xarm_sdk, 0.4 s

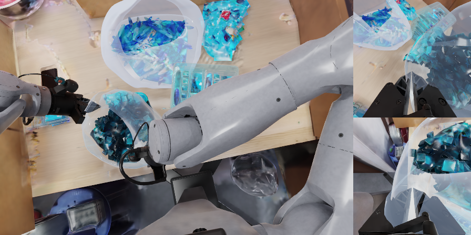R 203 86 244, 0 42 -91, 100 -1 -1, 3. L 389 224 242, 7 -50 -87, -85 -48 21, 2. Camera 147 -37 856, 25 3 -97, -20 -98 -9
right.set_servo_cartesian([202.6, 86.2, 243.9, -179.6, -24.7, 89.0])
right.set_gripper_position(30)
left.set_servo_cartesian([388.9, 224.2, 242.1, 166.4, -27.0, -54.2])
left.set_gripper_position(19)

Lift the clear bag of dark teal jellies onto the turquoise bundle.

right.set_servo_cartesian([216.5, 68.4, 252.5, -179.8, -24.7, 90.7])
right.set_gripper_position(0)
left.set_servo_cartesian([394.0, 213.3, 250.8, 166.4, -27.4, -51.6])
left.set_gripper_position(0)
